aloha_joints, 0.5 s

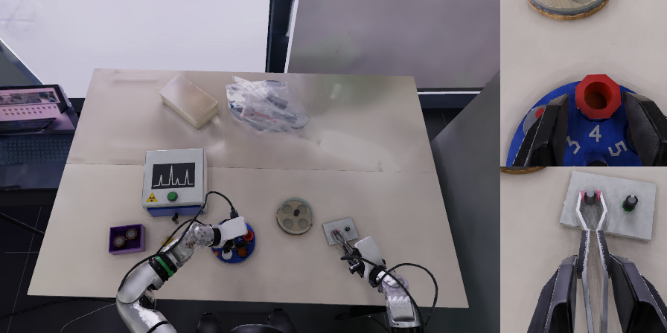R joints 8 -63 -13 -15 45 47 32, 270 -270 39, 62 32 -72, 45 -89 -1, 23. L joints -56 54 -56 -1 -46 28 -34, 314 27 33, 20 -73 -65, -96 -28 2, 40. Camera 78 15 985, 43 0 -90, 2 -100 0
[-0.971, 0.941, -0.986, -0.018, -0.807, 0.485, -0.595, 0.49, 0.139, -1.097, -0.230, -0.260, 0.789, 0.812, 0.554, 0.29]

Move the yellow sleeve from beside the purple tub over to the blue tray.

[-0.804, 1.163, -0.820, -0.173, -0.959, 0.326, -0.589, 0.48, 0.212, -1.063, -0.353, -0.378, 0.828, 0.733, 0.599, 0.15]
